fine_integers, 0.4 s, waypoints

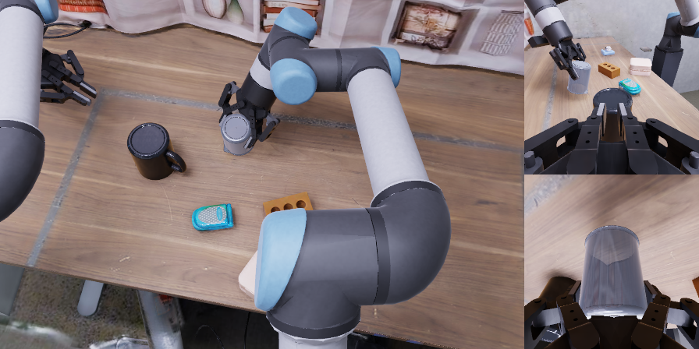R 652 134 93, -36 36 -86, -52 -84 -14, 65. L 632 443 188, -26 -90 -35, -96 28 0, 15. Camera 93 -21 1045, 44 8 -90, 17 -99 0
65154,13356,9258,-27013,7150,6675,6453,63168,44342,18766,12166,-16145,8454,1478

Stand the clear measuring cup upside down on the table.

63882,12074,9326,-25326,9860,9828,2441,63161,44342,18783,12159,-16138,8464,1469
